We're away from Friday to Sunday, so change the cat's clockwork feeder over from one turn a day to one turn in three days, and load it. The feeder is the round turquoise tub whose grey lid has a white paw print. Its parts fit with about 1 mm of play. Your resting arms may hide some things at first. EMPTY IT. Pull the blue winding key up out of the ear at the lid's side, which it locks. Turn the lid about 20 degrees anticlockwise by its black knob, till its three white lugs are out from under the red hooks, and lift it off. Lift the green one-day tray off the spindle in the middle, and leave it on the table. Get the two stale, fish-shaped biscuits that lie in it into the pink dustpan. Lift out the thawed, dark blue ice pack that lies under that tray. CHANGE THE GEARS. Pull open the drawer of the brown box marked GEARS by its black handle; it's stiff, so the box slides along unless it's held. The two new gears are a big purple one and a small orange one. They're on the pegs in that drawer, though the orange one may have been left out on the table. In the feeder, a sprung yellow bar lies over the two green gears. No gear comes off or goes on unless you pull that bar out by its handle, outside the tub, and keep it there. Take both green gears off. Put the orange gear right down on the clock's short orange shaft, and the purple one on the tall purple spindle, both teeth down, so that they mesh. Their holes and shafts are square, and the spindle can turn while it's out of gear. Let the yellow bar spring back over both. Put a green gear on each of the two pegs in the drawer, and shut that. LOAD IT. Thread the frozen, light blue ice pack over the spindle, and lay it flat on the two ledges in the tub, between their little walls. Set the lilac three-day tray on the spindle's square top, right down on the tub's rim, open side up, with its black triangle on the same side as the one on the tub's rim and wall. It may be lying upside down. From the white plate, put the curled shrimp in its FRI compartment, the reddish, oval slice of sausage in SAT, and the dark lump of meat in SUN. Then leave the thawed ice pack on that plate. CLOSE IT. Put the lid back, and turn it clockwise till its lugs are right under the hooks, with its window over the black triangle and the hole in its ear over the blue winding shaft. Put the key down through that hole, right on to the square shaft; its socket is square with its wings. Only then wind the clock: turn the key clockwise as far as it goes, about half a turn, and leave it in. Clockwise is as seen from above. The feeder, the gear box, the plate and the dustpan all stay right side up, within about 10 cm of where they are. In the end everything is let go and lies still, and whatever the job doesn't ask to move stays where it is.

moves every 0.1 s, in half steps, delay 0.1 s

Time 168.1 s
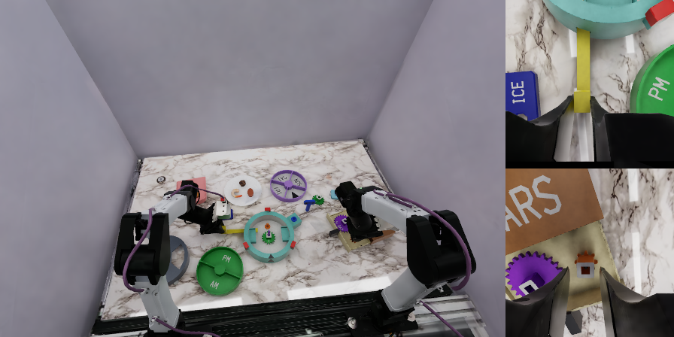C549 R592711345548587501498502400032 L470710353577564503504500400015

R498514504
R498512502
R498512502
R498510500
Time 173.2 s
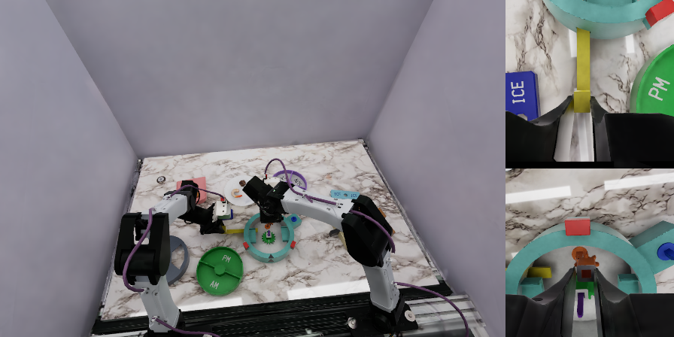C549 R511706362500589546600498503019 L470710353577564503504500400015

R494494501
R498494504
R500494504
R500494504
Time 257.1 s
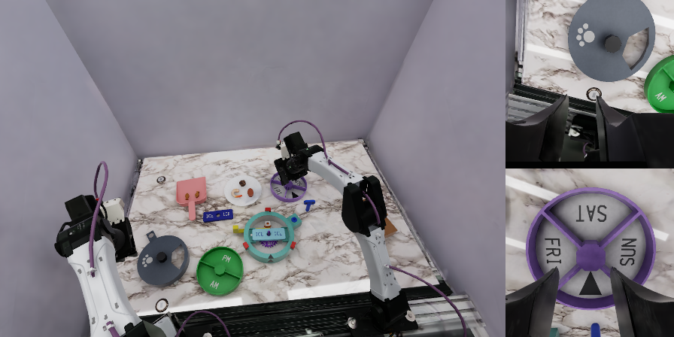C549 R533705408477586546589500545056 L407672316484591539593501537029

R498490502
R498490502
R498490502
R498490502
R498492502
R498490502
R498492502
R498492502
R500496500
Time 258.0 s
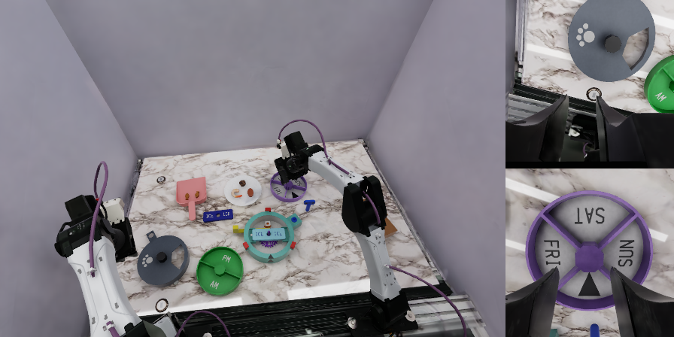C549 R533705409477586547589499545056 L407672316484591539593501537029

hold
R502512500
R502524502500500502500
R504534502
R504544500
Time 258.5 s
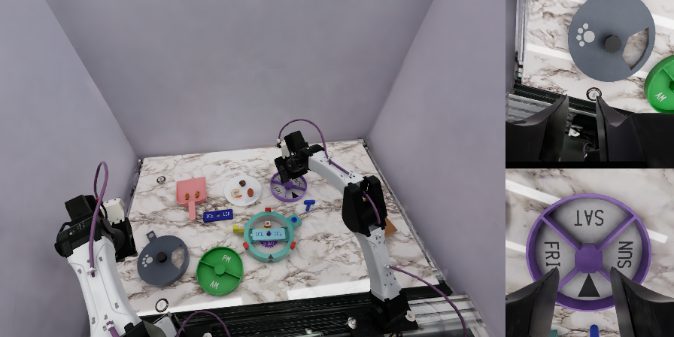C549 R533704410477585548589499545056 L407672316484591539593501537029

R504552494
R501550494
R499550494
R501552492
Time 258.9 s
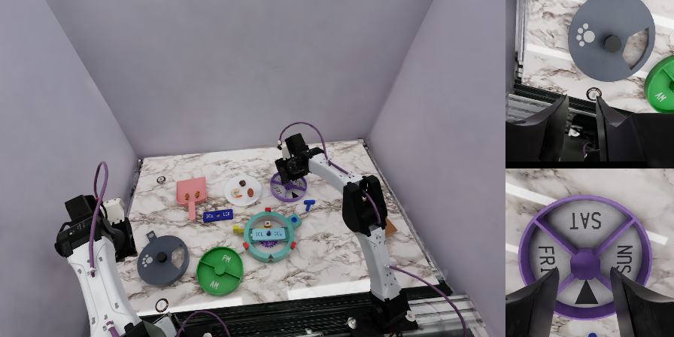C549 R533707411477584549590499544056 L407672316484591539593501537029

R501550488
R501546488494500499500
R501536490494500499500
R501534490
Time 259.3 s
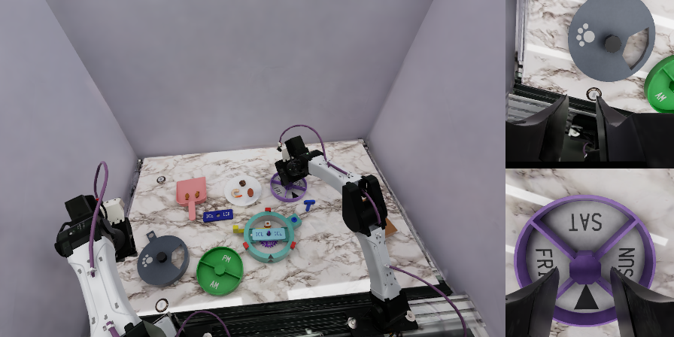C549 R533710411477584549590499544056 L407672316484591539593501537029

R503534488492500499500
R501534488492498499500
R501532488492498499500
R501528488494500499500
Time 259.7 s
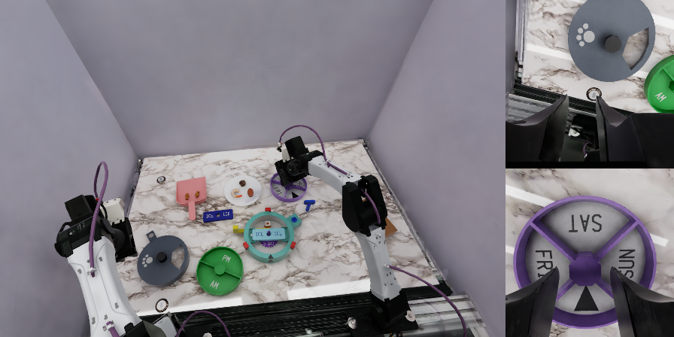C549 R533711411476584549590499544056 L407672316484591539593501537029

R501520492
R500506496
R498494504
R498492504
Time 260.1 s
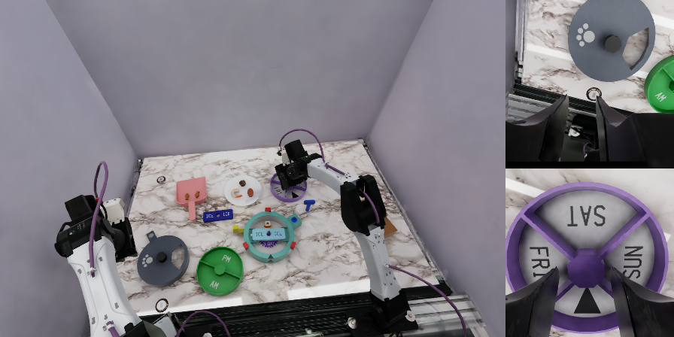C549 R534715409477586546590500544056 L407672316484591539593501537029

R500494502
R500494502
R500494500
R500494500
R500494500
R500496500
R500496500
R500496500500500500467
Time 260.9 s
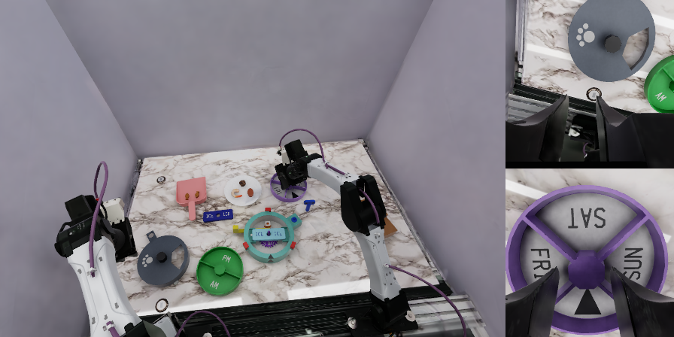C549 R534715409477585547590500544056 L407672316484591539593501537029

R500496500500500500467
R500494500500500500475
R500496500500498500488
R500496500500498500488
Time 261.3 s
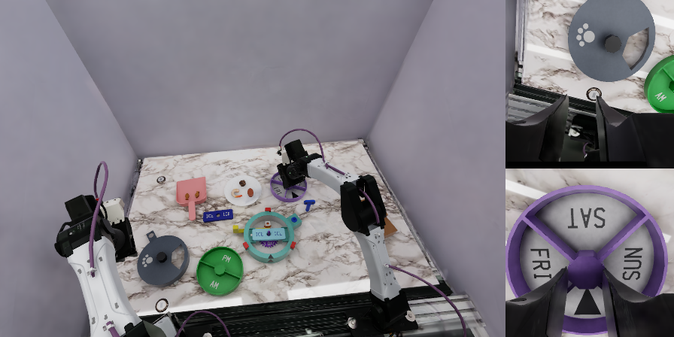C549 R534715409477585547590500544036 L407672316484591539593501537029

R500496500500498500488
R500496500
R500496500
R500496500
R500496500
R500496500
R500496500
R500496500
R500496500
R498496500
R498496500
R498496502
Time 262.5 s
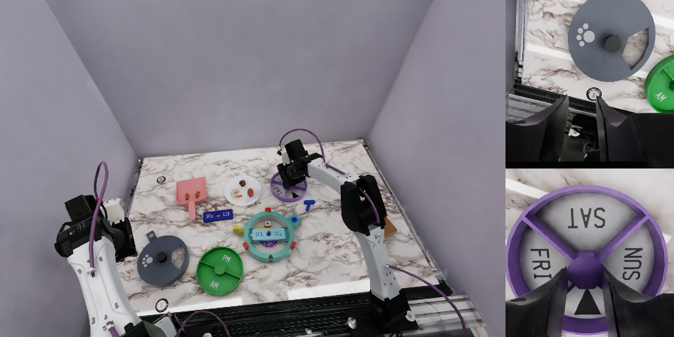C549 R534715409476585546589500545036 L407672316484591539593501537029

R498496502
R498496502
R498498504
R498498504
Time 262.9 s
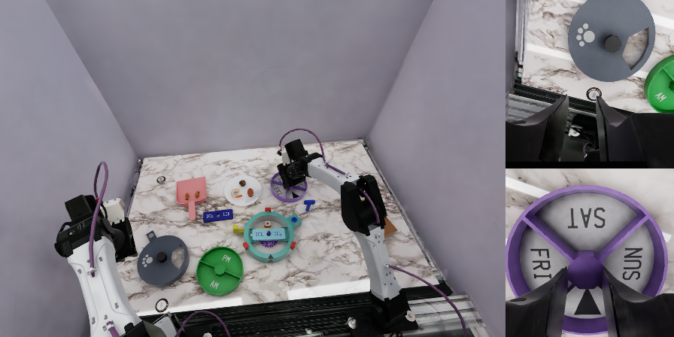C549 R534714409476586546589501545036 L407672316484591539593501537029

R498474504
R498452502
R495414494504504500490
R491386485504508500490
R487364465504512500490
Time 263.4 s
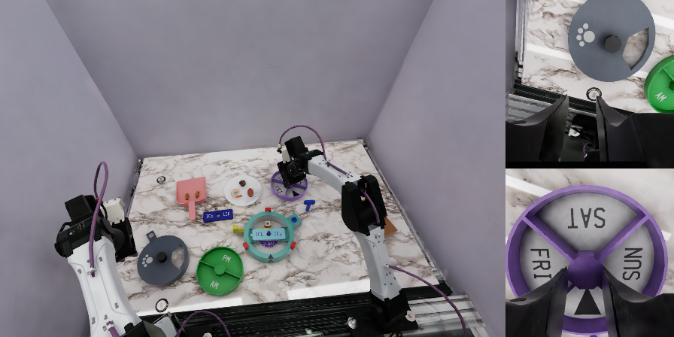C549 R534710409477586545589501545036 L407672316484591539593501537029

R484344449506516501490
R471332419508522501490
R465330397508528501490
R459354372506534501490
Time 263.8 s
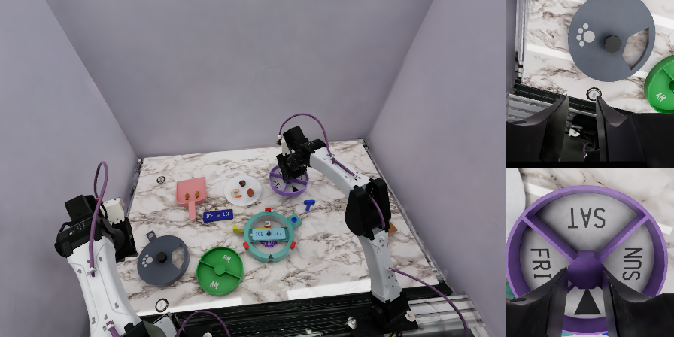C549 R531693401479586546591501540036 L407672316484591539593501537029

R458380356504540498490
R459426342502546498490
R462470332500548496490
R468528337499550494490
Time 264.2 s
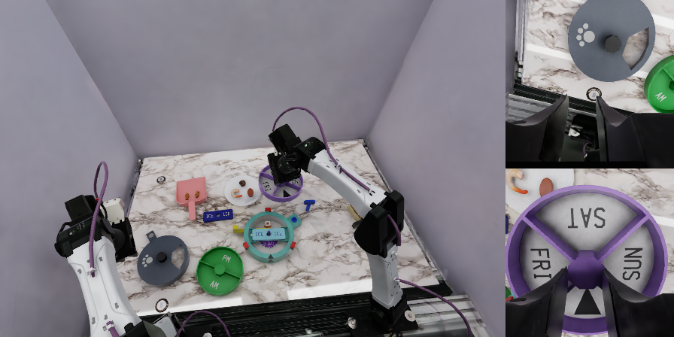C549 R520673380482585550595503530036 L407672316484591539593501537029

R470562353501550492490
R479586392504546494490
R484594426508542497490
R491576467514534501490
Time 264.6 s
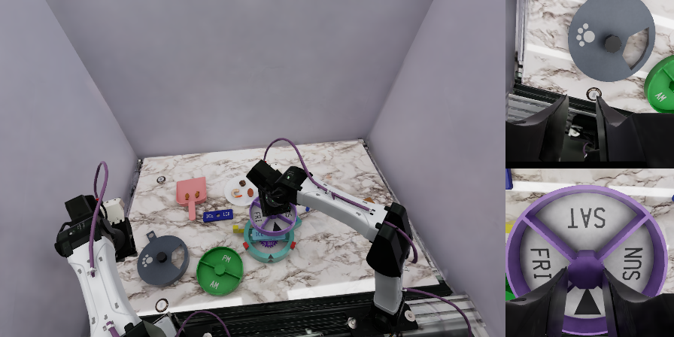C549 R512683353493589546599499517036 L407672316484591539593501537029

R493554493518528503490
R493532507520520506490
R493526509518516503490
R497518508514510501490
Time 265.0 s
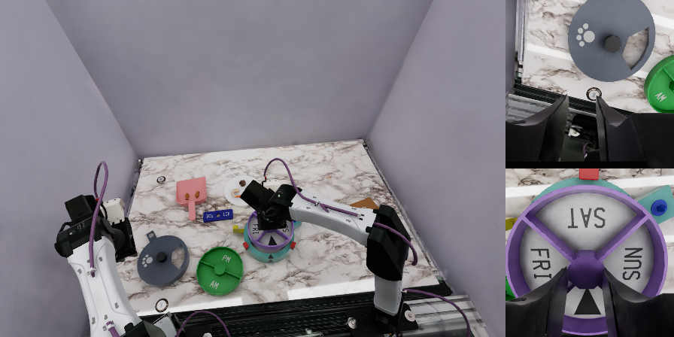C549 R511693349497588547600499507036 L407672316484591539593501537029

R501510508512508499490
R505506508512508497490
R509508509510508495490
R511508507510506495490
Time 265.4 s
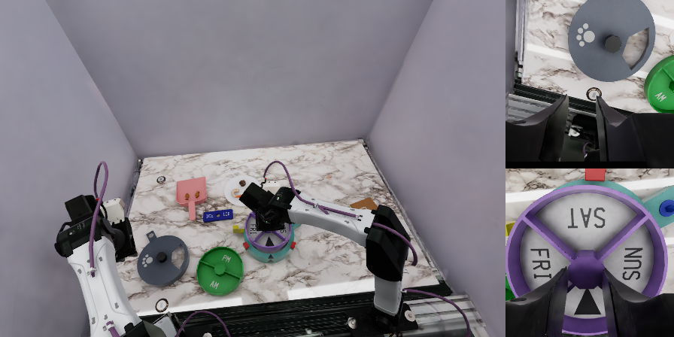C549 R509693349496587548600502505036 L407672316484591539593501537029

R513508507510506495490
R512508505508504495490
R510500505506504497490
R503494506506502499490
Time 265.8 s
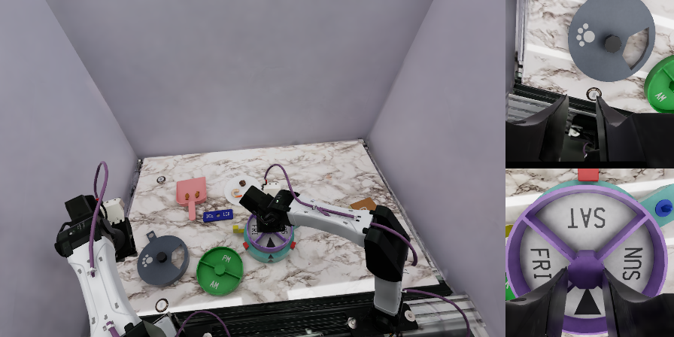C549 R510695349499586550600499504036 L407672316484591539593501537029

R502492504
R500494502
R500496498
R500496498
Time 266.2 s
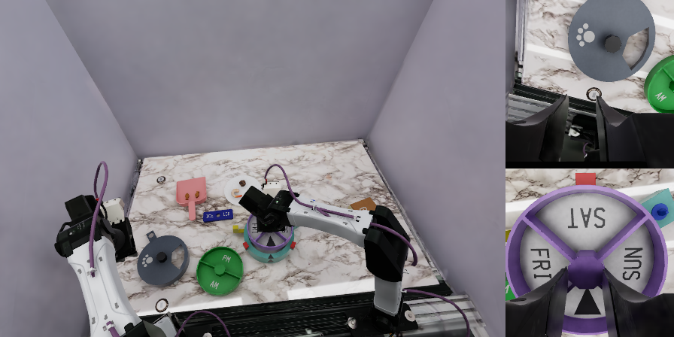C549 R511695350500585553600499503036 L407672316484591539593501537029

R500496498
R500496498
hold
hold
hold
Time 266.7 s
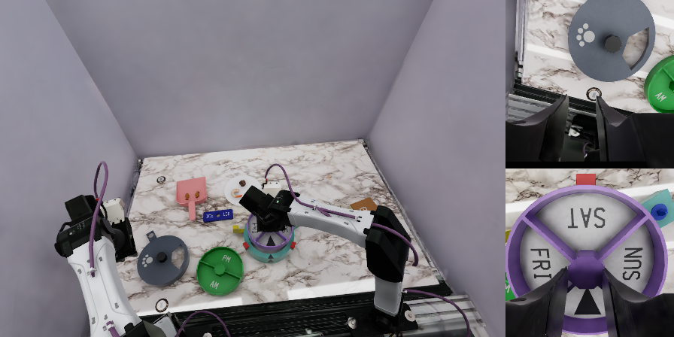C549 R510694350499585553600499503036 L407672316484591539593501537029

hold
R498502496
R497504494498498502490
R497506494
R498510496
R498510496
R496508498
R494504499
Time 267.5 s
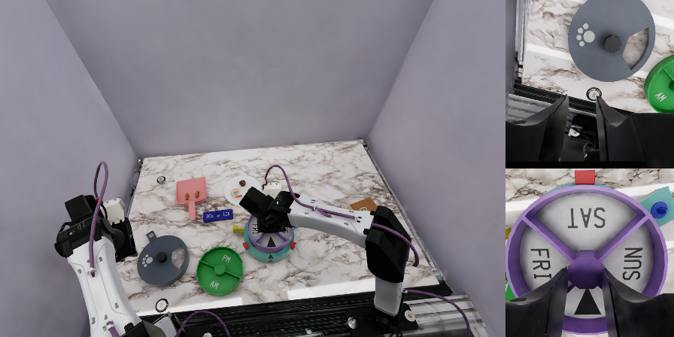C549 R511695349500585553600498503036 L407672316484591539593501537029

R494504499
R494504499
R494504499
R494502498
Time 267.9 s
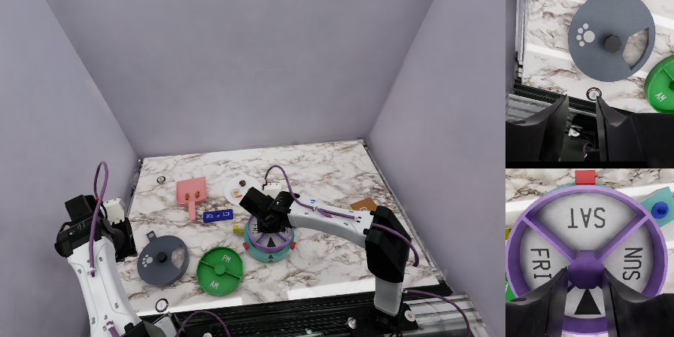C549 R511695349499585553600499503036 L407672316484591539593501537029

R496502498
R496502498
hold
hold
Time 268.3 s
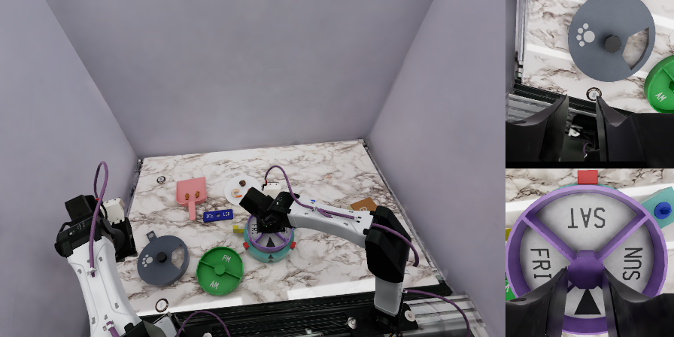C549 R510696349498585553600500503036 L407672316484591539593501537029

hold
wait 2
R502506500
R502512500
R502516500
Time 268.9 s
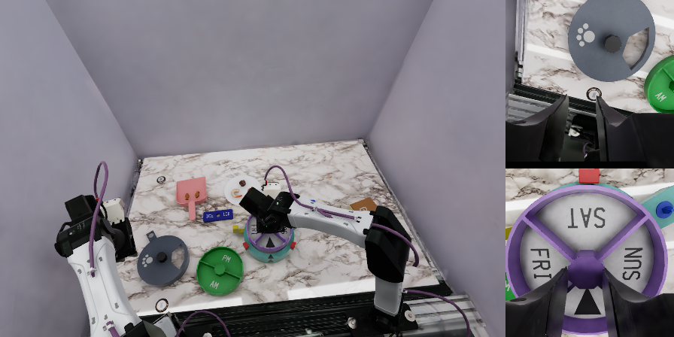C549 R510696349498585552600500503036 L407672316484591539593501537029

R500516500
R498518502
R498522504
R498528502
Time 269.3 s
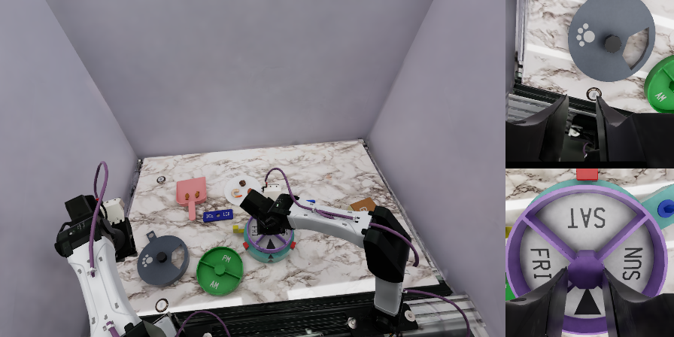C549 R510698349498585552600500503036 L407672316484591539593501537029

R498532504
R496526504
R498520502
R500516502
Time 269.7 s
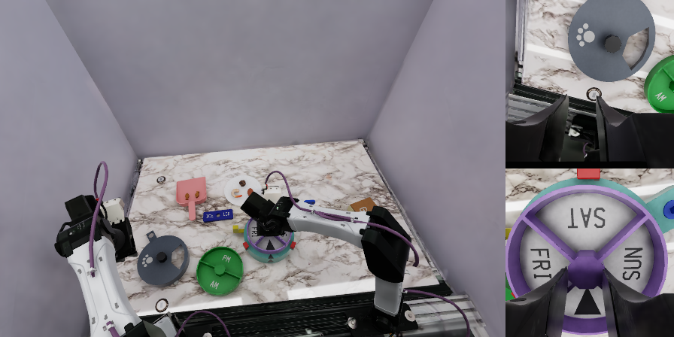C549 R510700349497585553600501503036 L407672316484591539593501537029

R500516502
R500516502
R500516502
R500516502
R500514502
R500514502
R500512502
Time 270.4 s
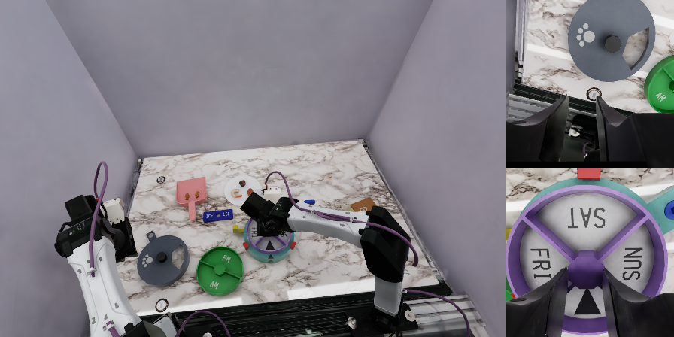C549 R510701349497585553600501504036 L407672316484591539593501537029

R500506500
hold
hold
R500500500500500500514 L500500500500500500514
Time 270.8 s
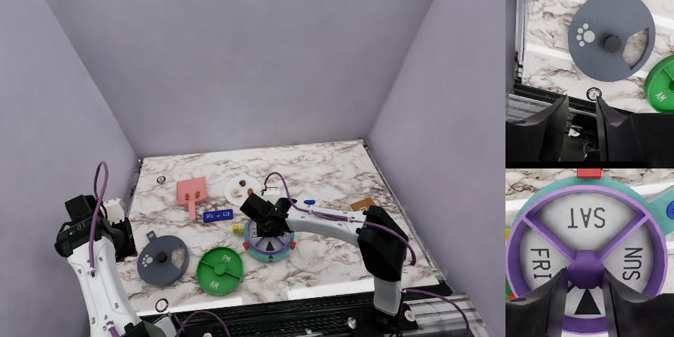C549 R510702349498585552600500504036 L407672316484591539593501537029

R500500500500500500513 L500500500500500500514
R500500500500500500512 L500500500500500500510
R504502498
R508502497
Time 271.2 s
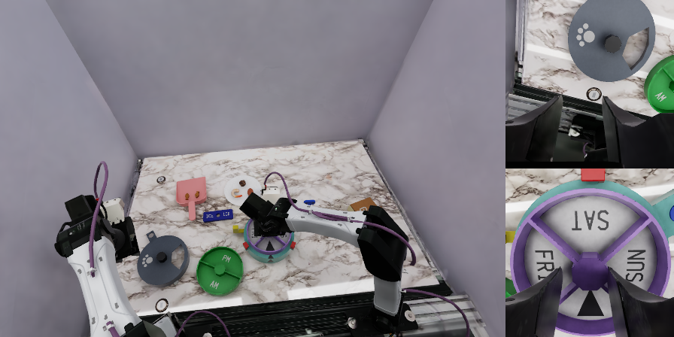C549 R509702350497585553600502504048 L407672316484591539593501537042

R508502497
R506502497
R506482495 L524500524
R506460495 L548500550502502500500
R508440497 L585502587502506498500
R506418501 L603504613504504498500
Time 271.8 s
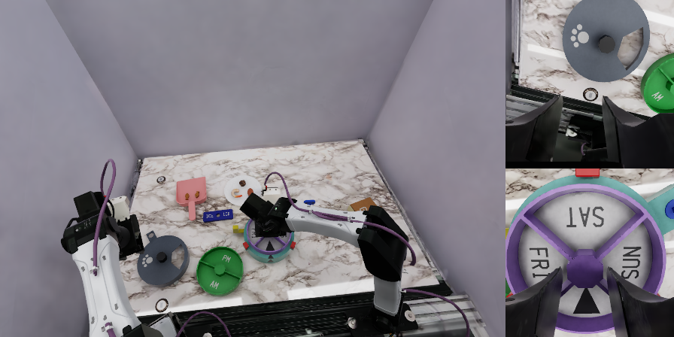C549 R510702349499586552600499504048 L412672319485591539594501534042

R528404498 L609506632506498501500
R555394495500502502500 L611504642510494501500
R599386486500504504500 L612504646514492503500
R632382487498506504500 L612506648516492501500
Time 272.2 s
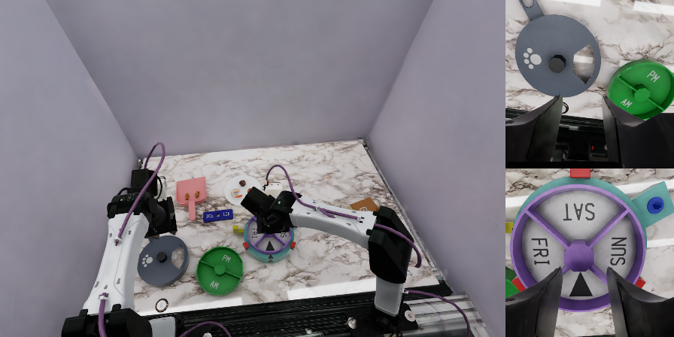C549 R514693348500586551600498504048 L432675336490592538597500524042

R662398481496506504500 L614508648516494501500
R679424473492504499500 L616512648516496501500
R682454465488500497500 L616516648516498501500
R678468463486498495500 L618522646514500501500
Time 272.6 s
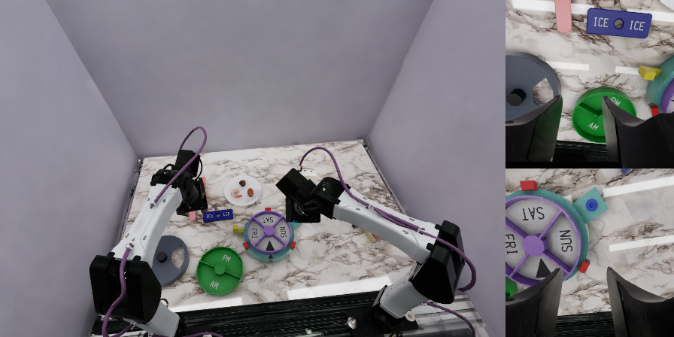C549 R537677348500586552600502497048 L451678357491591541598500521042

R674476462486496497500 L619530642512502501500
R672480462488496497500 L619534640512502501500
R670486462488494499500 L619546634512504503500
R666490462488490499500 L618556628510504503500
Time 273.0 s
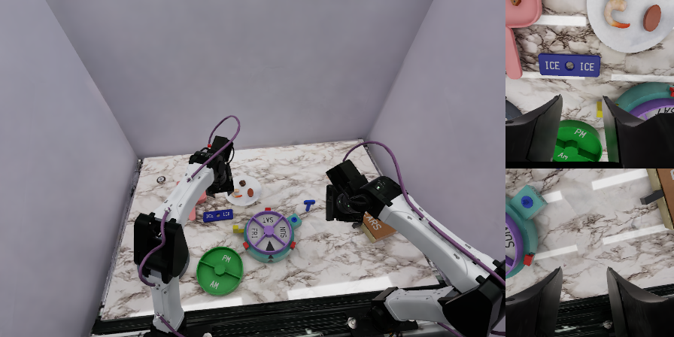C549 R567672344505588548599500489048 L470684379493589545599499516042

R655494465488486499500 L607574613508504503500
R645498466488484501500 L596590598
R615502471490480501500 L567594566500500504500
R590502477492478503500 L546590544
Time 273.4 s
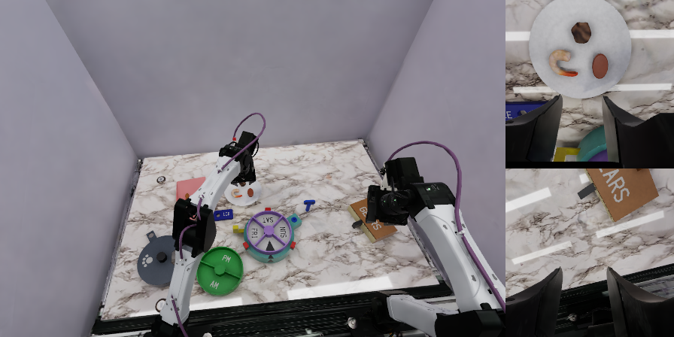C549 R595671340509590543598498482048 L488696398496587550599498512042

R541500487496474504500 L519558516498498506500
R508500497500476504500 L507522507
R490496503502480504500 L501498506
R488494505504488504500 L503490506506498502500
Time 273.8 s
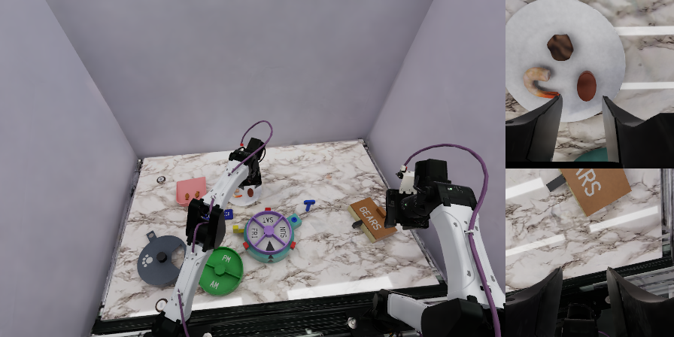C549 R605672337508591540599497487048 L491706401495588547599499511042

R490494503504492504500 L504490504
R490494503504494504500 L504490504
R492494503504496504500 L504490504
R494494503 L506492504
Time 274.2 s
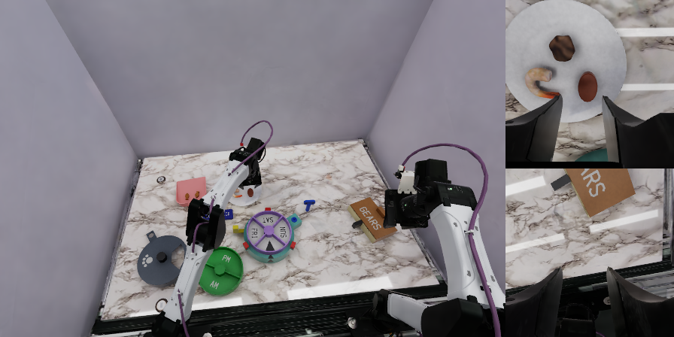C549 R604672338505591541600498491048 L491706401494588548599500512042

R498494502 L504492504
R500494502 L502492504
R500496500 L500496502
R500496500 L500496502
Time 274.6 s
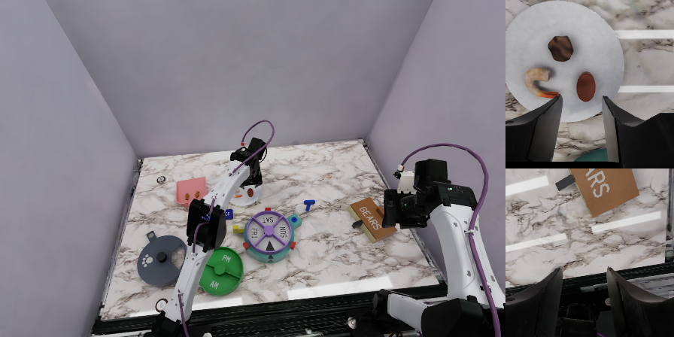C549 R603672338503591541600500492048 L492706402493587549599501512042

R502496500
R502496500
hold
hold
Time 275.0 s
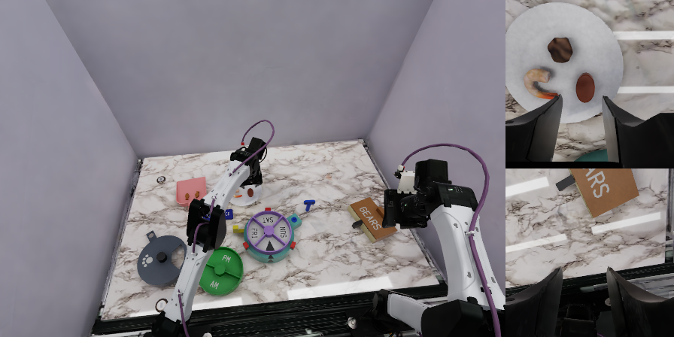C549 R603671338504591542600500492048 L492705402494587549599500512042

hold
L500512498
L504526498500500498500
L502534496
L504528498
L508512505506500497500
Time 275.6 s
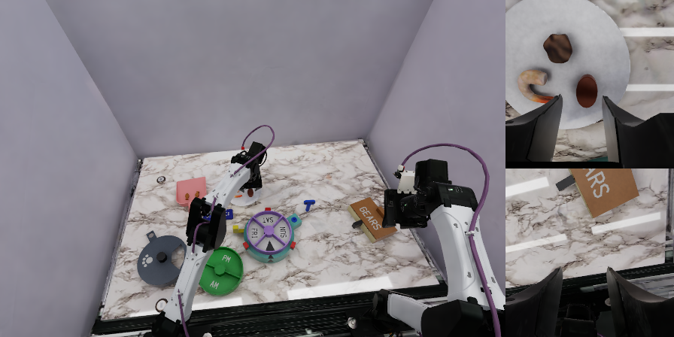C549 R603671338504591542600500492048 L491712401493588547599502512042

L509502511508500495500
L507500509508500497500
L506504504506500497500
L504500500
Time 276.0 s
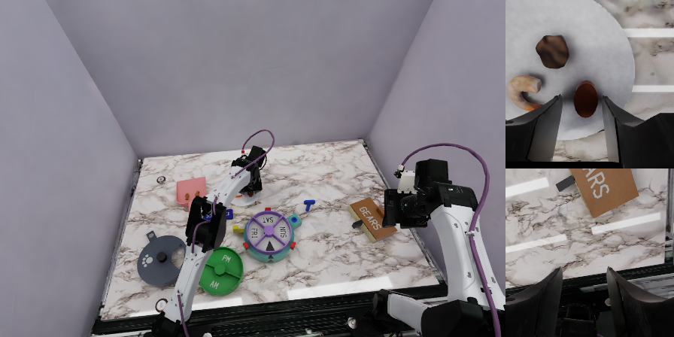C549 R603671338504591542600500492048 L492716401493588548599501512042

L504494500
L504492500
L504494498
L502494496
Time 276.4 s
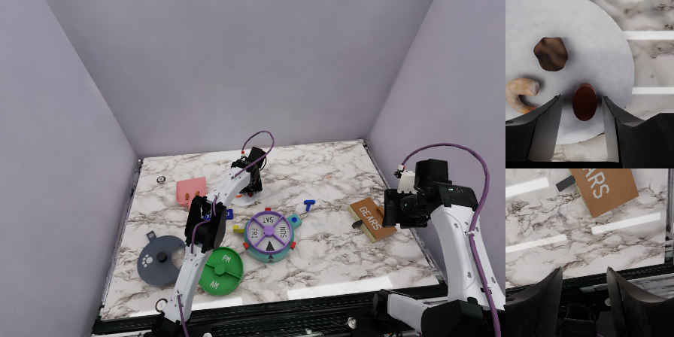C549 R603671338504591542600500492048 L492717402494587549599500513042

L502494496
L502494496
L502494496
L502494498
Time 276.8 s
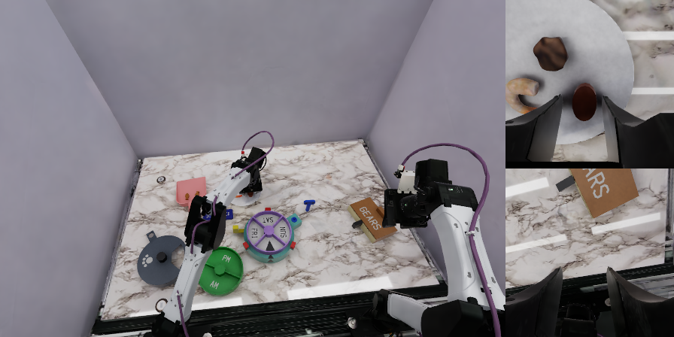C549 R603671338504591542600500492048 L492717401494587549599500513042

L500494498
L500494500
hold
hold
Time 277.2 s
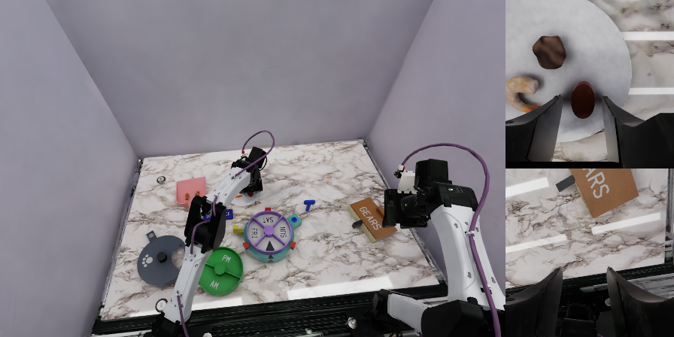C549 R603671338504591542600500492048 L492716401494587550599500512042

hold
hold
L498500500498500500460
L500500500498500500460
L500500500498500500469
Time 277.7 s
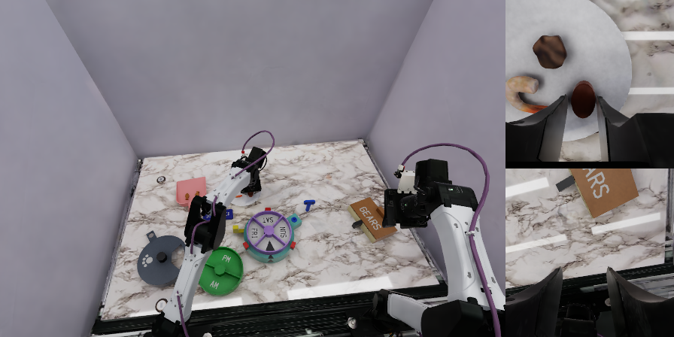C549 R603671338504591542600500492048 L492716401494587549599500512026

L500500502500500500479
L500504502500500500479
L500508500500500500479
L500508500
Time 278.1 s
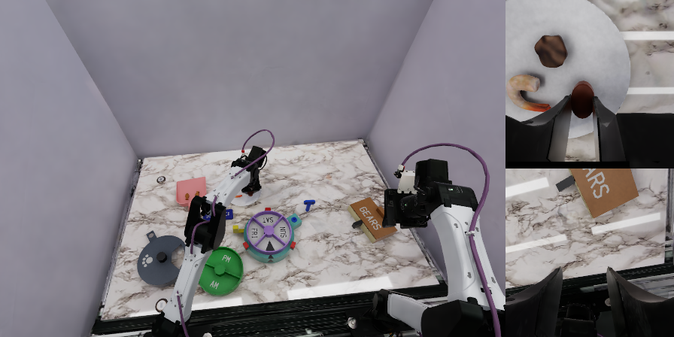C549 R603671338504591542600500492048 L492715401494587549599500512021

L500508500
L500508500
L500508500
L500508500
L500508500
L500506500
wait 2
